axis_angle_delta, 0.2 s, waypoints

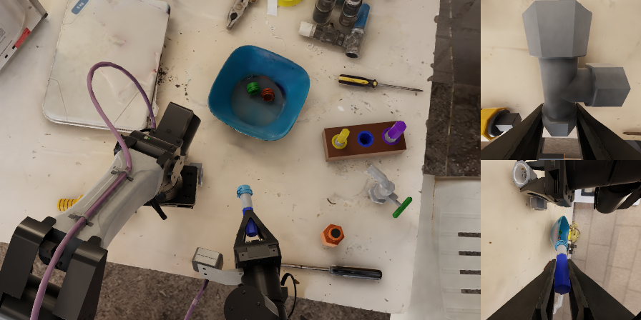R 254 16 128, 89 30 -35, 34 8 94, 16. L 290 162 29, -3 -2 -100, 11 -99 2, 40. Camera 142 12 990, 23 4 -97, 17 -99 0

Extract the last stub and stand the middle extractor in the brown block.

right position: 0.1 0.3 0.0; rotation: 0.84 0.48 0.27 1.6; gripper: 0.0
left position: 0.5 0.0 -0.6; rotation: 0.78 -0.62 0.05 1.5; gripper: 0.0
